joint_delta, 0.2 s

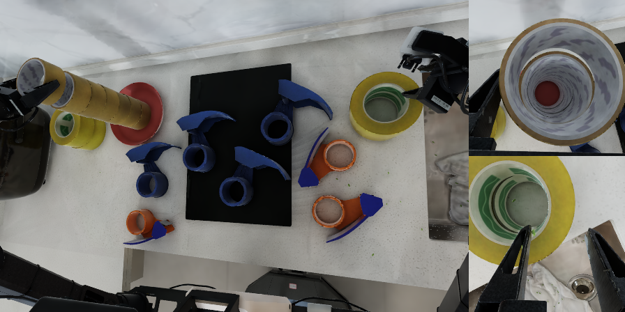R joints -17 120 -110 50 33 -67, 465 -360 139, 27 40 -88, 84 -55 0, 47. L joints 16 106 -122 42 -28 16, 515 373 323, 70 -25 -67, -28 -96 6, 93. Camera 277 -211 719, 12 34 -93, -3 -94 -34

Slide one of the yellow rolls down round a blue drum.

R500500500500500500501 L500499504496496500460
